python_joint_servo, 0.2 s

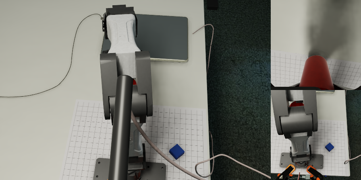R joints 10 88 66 -68 0 0, 214 35 102, 1 0 -100, 17 -99 0, 63. Camera -320 -43 926, 55 5 -84, 9 -100 0
arm.servo_j([0.169, 1.534, 1.160, -1.194, 0.006, 0.001])
arm.gripper.move(0.063)

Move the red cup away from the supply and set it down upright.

arm.servo_j([0.081, 1.596, 1.195, -1.183, 0.005, 0.013])
arm.gripper.move(0.023)
